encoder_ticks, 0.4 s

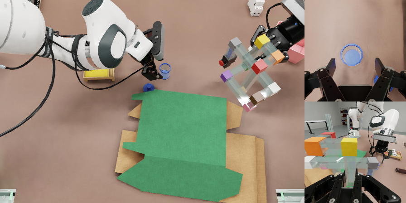R joints 29 21 -31 -121 59 87 -150, 431 -308 201, -41 80 -44, 89 46 1, 24. L joints -25 45 -24 -100 -27 162 78, 485 -46 57, -2 -52 -85, -100 5 -1, 74. Camera 20 -6 834, 40 -1 -92, -1 -100 1
2377,2281,1696,672,2724,3041,340,24,1769,2565,1771,906,1742,3888,2932,74

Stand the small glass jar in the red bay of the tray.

2377,2281,1696,672,2724,3041,340,0,1743,2610,1784,950,1739,3903,2909,74
